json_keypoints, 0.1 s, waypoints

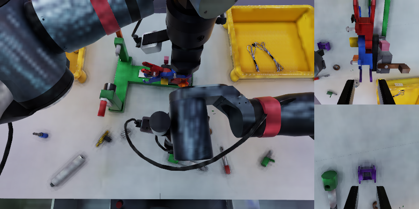R 213 -54 58, 5 -1 -100, 98 -17 5, 24. L 382 -66 196, 0 -7 -100, 99 -11 1, 33. Camera 143 3 602, 29 0 -96, 1 -100 0
{"right": {"points": [207.1, -53.7, 177.5, 191.5, -50.5, 56.6, 234.9, -58.2, 58.8]}, "left": {"points": [382.4, -58.1, 315.7, 408.5, -69.2, 196.2, 356.1, -63.5, 195.8]}}

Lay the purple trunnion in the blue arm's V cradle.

{"right": {"points": [207.4, -53.6, 174.3, 182.1, -48.3, 52.7, 246.3, -59.5, 56.3]}, "left": {"points": [382.6, -57.0, 315.6, 408.3, -69.1, 196.0, 355.5, -63.5, 195.9]}}
